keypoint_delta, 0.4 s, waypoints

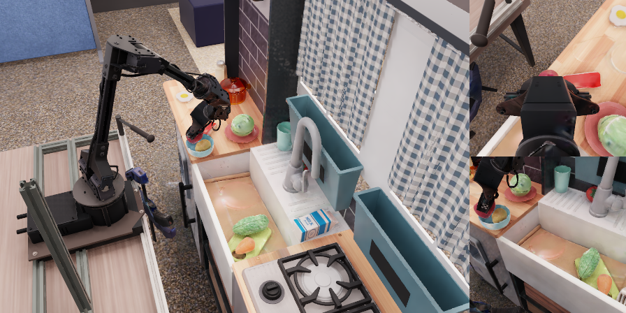R -98 680 837, -46 83 32, 54 -2 84, 32. Camera 742, 0 68 74, 100 0 0

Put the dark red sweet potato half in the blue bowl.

R500507498489500485509501513
